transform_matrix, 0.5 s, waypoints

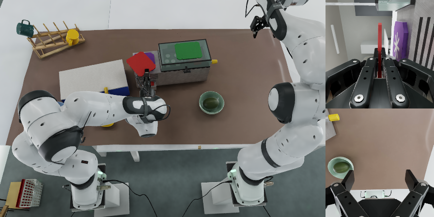R 528 -454 353, -11 -3 -99, -1 -100 3, 87. L 463 91 188, 100 3 0, 0 -1 -100, 7. Camera -230 27 1163, 44 -1 -90, -2 -100 0
right matrix: 0.994 -0.012 -0.111 0.528 -0.015 -1.000 -0.027 -0.454 -0.111 0.028 -0.993 0.353; gripper: 0.087
left matrix: 0.029 -0.003 1.000 0.463 -1.000 -0.006 0.029 0.091 0.006 -1.000 -0.003 0.188; gripper: 0.007

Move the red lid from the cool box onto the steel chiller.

left matrix: 0.021 0.001 1.000 0.463 -1.000 -0.003 0.021 0.086 0.003 -1.000 0.001 0.164; gripper: 0.000
